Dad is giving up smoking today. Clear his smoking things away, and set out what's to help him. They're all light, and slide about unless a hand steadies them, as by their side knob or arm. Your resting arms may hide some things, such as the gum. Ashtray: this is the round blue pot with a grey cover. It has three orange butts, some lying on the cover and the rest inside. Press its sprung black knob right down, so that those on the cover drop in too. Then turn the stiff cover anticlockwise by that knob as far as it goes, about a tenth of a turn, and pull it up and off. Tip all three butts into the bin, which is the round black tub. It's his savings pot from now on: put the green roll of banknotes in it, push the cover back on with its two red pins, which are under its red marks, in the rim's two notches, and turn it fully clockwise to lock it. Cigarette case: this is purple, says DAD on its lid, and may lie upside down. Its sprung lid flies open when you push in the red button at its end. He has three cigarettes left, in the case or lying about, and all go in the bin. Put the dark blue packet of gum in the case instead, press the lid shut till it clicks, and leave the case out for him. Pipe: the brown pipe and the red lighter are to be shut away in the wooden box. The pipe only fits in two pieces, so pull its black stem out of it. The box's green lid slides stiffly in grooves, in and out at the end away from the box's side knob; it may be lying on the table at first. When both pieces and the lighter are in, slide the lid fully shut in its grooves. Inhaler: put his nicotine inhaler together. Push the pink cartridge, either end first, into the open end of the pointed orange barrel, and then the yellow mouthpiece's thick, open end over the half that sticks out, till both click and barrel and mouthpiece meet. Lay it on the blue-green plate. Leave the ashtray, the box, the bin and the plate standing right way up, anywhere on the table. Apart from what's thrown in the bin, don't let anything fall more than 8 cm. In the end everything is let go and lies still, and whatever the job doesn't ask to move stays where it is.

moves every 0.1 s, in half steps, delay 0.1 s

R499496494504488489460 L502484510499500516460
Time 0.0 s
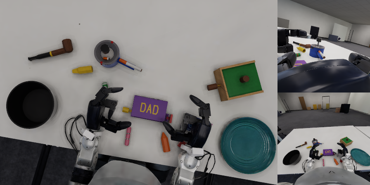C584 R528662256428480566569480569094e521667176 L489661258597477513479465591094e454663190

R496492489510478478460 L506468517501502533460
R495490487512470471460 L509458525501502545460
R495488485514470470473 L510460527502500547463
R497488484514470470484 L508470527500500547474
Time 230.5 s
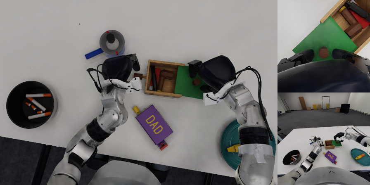C584 R544667278475596486439496579032e559621220 L497675283549587494512500599029e459655230

R498516500 L502520500498500498507
R498518500 L504520499498500500506
R498518498 L504520499498498500505
R500514498 L504514497498500498505
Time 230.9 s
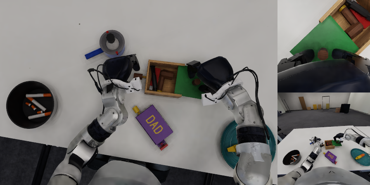C584 R544669278475596486439495579032e559623221 L497678284548588495512500599031e460656229

R500508500 L500510498498500498505
R500504500 L500504498498500498505
R498504500 L500504498498498498505
R500504498 L500504498498498498505
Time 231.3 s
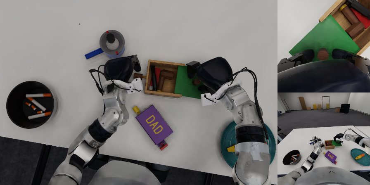C584 R544670278475596487439495579032e559623221 L497679283548587494512500599031e460656228

R500504498 L500504498498498498505
L500502500500500500505
L500502500500500500505
L500502500500500500505
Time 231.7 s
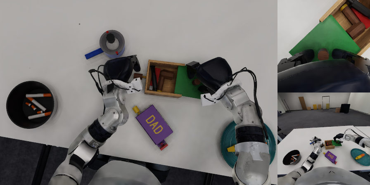C584 R544670278475596486439495579032e559623221 L497679283549587494512500599031e460656228

L500502500500500500505
L500500500500500500505
L500500500500500500505
L502500500500500500505
R500500500500500502466 L500500500500500500466
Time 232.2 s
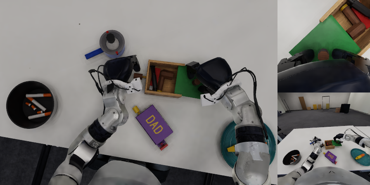C584 R544670278475596486439496579032e559623221 L497679283549587494511500599032e460656228

R500500500500500502466 L500500500500500500466
R500500502500500502477 L500498500500500500477
R500498502500500500485 L500498500500500500486
R500498502500500500485 L500500500500500500486
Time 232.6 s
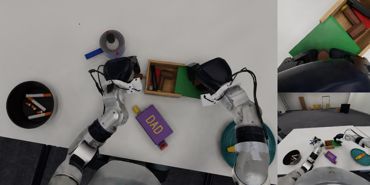C584 R544671278475596486438495578018e559624221 L497679283549587494511500599017e460656228

R500498500500500500486 L502498500500500500486
R490496502501500496490
R482494504500502490490
R471494506499500488490
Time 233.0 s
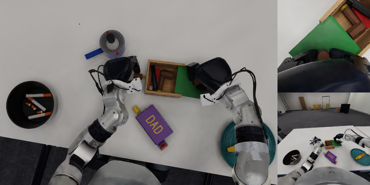C584 R543671278476596486439496579018e559623221 L497679283549587494511500599017e460656228

R466494505499500486490
R457496507500500490490
R444496508500498492490
R432498508
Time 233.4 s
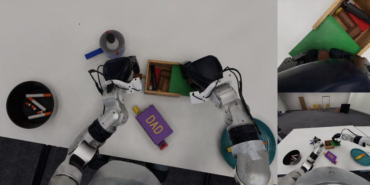C584 R539670279483598486441501581018e558621222 L496679284548587495510501599017e460656228

R422498506500492502490 L504500499
R422498500499488506490 L509500496
R418498497500486508490 L513498495499506496490
R438496499499490504490 L509500496
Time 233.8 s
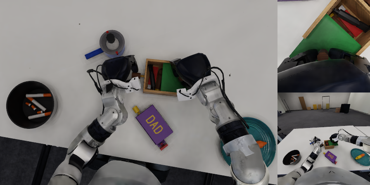C584 R530670280485598486441502581018e556620224 L496679284548588495510500600017e460656228

R462496502
R466496503
R470496502
R470496502
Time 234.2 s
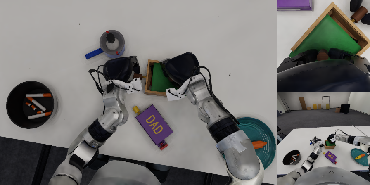C584 R524670281484598485440502580018e553620226 L497679283548587494511500599017e460656228

R472496502
R469496500
R471496500
R475496499
